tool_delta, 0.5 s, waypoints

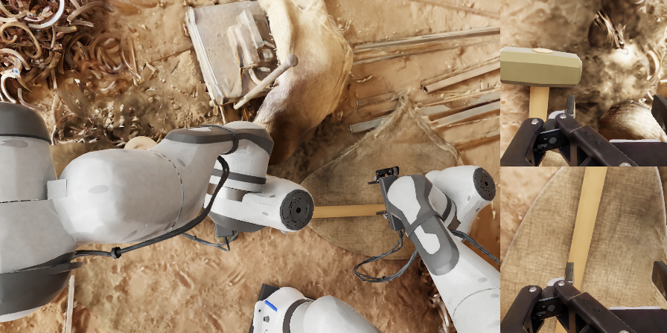R 759 1012 52, -2 100 -4, -24 3 97, 77. L 364 1005 74, 4 98 19, -19 -17 97, 76. Camera 1181, 37 92 11, 93 -37 0

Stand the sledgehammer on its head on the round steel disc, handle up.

R513477560505512522499 L444400552501506517501
